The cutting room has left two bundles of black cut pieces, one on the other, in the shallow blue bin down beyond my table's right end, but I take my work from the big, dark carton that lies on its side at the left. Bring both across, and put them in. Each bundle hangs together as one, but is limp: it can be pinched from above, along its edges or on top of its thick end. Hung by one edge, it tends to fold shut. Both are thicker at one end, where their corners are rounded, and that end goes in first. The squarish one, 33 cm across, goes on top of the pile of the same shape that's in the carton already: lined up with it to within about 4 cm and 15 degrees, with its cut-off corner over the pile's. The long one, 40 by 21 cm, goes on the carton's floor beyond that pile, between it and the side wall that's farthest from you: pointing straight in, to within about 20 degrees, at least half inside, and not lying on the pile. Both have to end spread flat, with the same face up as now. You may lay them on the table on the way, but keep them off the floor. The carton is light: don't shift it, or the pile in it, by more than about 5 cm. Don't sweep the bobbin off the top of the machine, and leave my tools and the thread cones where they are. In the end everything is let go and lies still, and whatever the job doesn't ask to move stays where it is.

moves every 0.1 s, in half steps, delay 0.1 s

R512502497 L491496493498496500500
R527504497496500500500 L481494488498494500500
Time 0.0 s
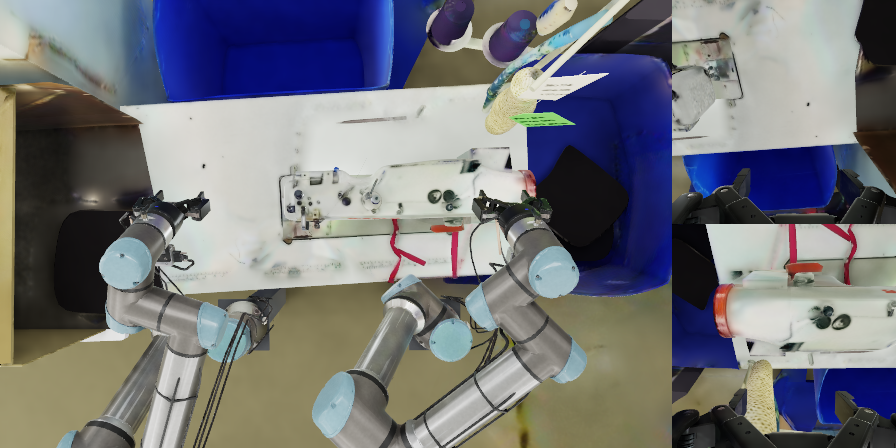C590 R587757268503586551400503501087 L410763269501589547400500503088

R561510493492502501500 L455486471494484497495
R594516489488504503500 L435476456493476495495
R641524482482504502500 L401464432489464495489
R678532476477506503500 L375456413487454492489
R708540473473506503500 L353448397483446492484
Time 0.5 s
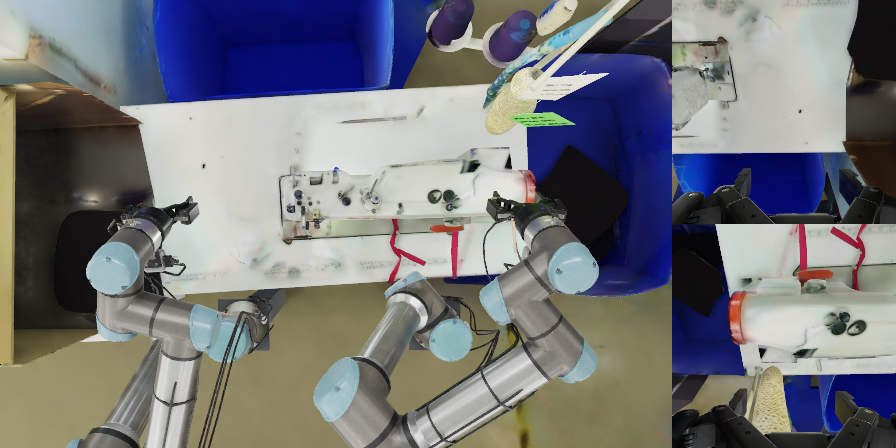C590 R598759267503588547400502502087 L402761264498590543400501494084

R729548470471508505500 L340444387481440490487
R737560471471508505500 L332440380481436490483
R739572471469508505500 L329440378479434490487
R734592474471508505500 L327440376479434490483
R732606478471506505500 L325440375479434490487
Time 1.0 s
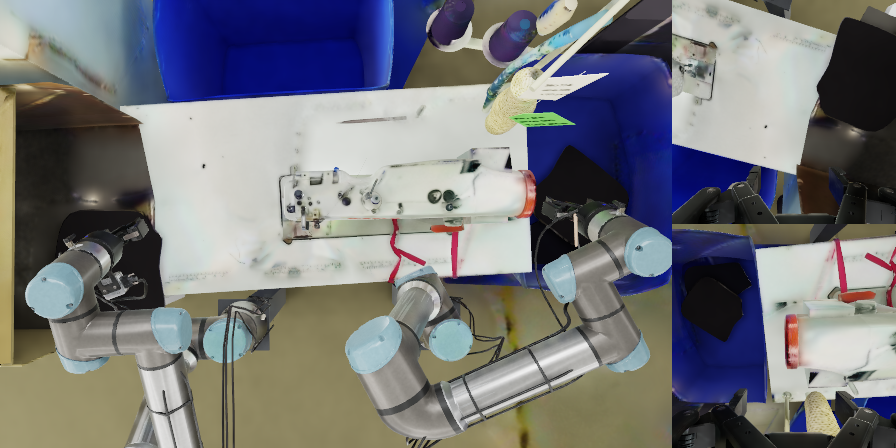C590 R631766263503594533400501506087 L378752248490594532407503463068

R723626485475512503500 L327440376479436490484
R715640488477516503500 L329442378479436490487
R704656493481522504492 L345446390481442490486
R695666498485528504492 L362452400485448492490
R687678501487530505488 L394462422489460495491
